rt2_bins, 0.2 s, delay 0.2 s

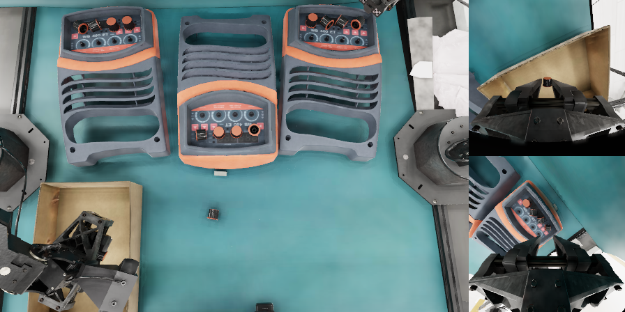R 271 -288 158, 11 10 -99, 73 -68 1, 31. L -185 238 48, -2 -4 -100, -92 40 0, 20. Camera -128 -12 675, 20 -2 -98, -2 -100 1

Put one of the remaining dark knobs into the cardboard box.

0 128 128 128 128 128 128 131 127 128 124 128 128 128 234
